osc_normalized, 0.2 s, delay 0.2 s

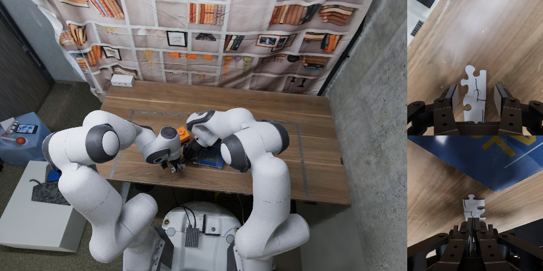R 410 111 43, -41 58 -70, -82 -57 0, 1. L 381 154 35, 0 1 -100, 80 60 1, 42. Camera -168 -22 1219, 54 3 -84, 6 -100 1

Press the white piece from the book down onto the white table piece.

[0.007, 0.004, -0.004, 0.000, 0.000, 0.000, 1.00, 0.000, 0.000, 0.000, 0.000, 0.000, 0.000, 0.01]
